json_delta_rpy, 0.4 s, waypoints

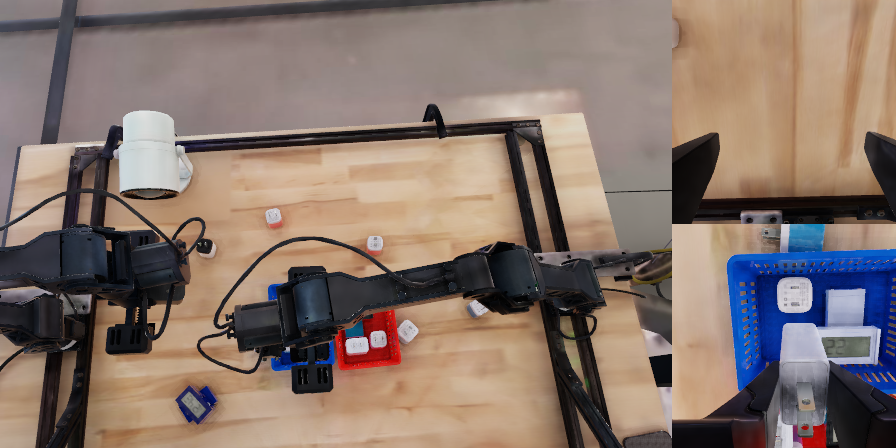R -48 16 115, -2 12 -99, 100 -1 -2, 22. L 24 272 135, -1 1 -100, -100 2 1, 79. Camera -152 -25 942, 33 -2 -94, -8 -100 0

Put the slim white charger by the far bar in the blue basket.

{"right": {"position": {"x": -6.9, "y": 5.8, "z": -4.2}, "rotation": {"roll": 0.5, "pitch": -0.1, "yaw": 0.6}, "grip": 0.00}, "left": {"position": {"x": 4.0, "y": 8.5, "z": 0.8}, "rotation": {"roll": 0.1, "pitch": -0.1, "yaw": 0.1}, "grip": 1.00}}
